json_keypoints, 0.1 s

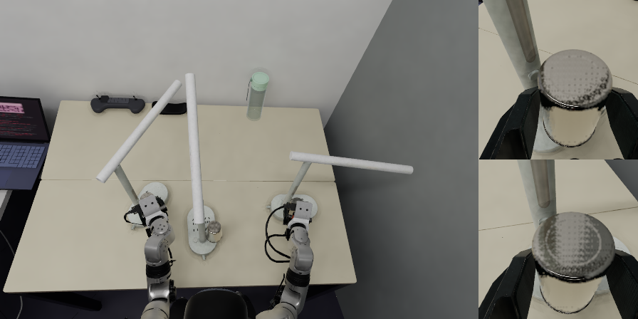R 360 -286 130, 88 -19 -43, -21 -98 0, 49. L 391 196 133, 82 39 -43, 43 -90 0, 49. Camera 4 0 1023, 52 -10 -85, -7 -99 8
{"right": {"points": [254.7, -263.1, 181.8, 367.9, -252.4, 130.0, 353.0, -320.2, 129.9]}, "left": {"points": [293.6, 149.5, 184.7, 406.2, 165.1, 133.0, 376.8, 227.1, 133.3]}}

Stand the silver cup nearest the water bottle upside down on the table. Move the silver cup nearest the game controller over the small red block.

{"right": {"points": [254.6, -263.2, 181.9, 366.4, -258.4, 130.2, 354.2, -314.1, 130.0]}, "left": {"points": [291.8, 150.1, 184.3, 401.7, 170.2, 132.3, 377.9, 221.5, 132.5]}}
